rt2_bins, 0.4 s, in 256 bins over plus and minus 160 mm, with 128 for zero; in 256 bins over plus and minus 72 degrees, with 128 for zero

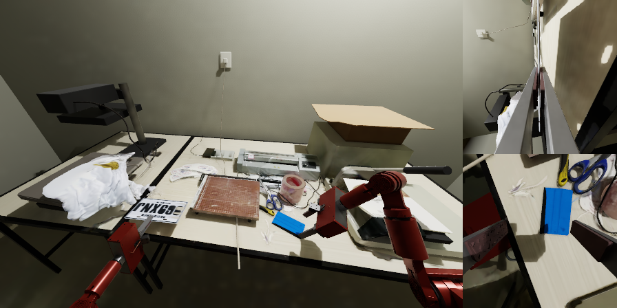R 479 -283 100, 21 37 -90, 87 -50 0, 94. L 529 349 68, 98 -12 -16, -16 3 -99, 2. Base. Camera 107 1 659, 85 0 -53, 0 -100 0

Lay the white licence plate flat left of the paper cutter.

0 128 128 128 128 128 128 0 127 129 114 129 140 128 255 128 128 128
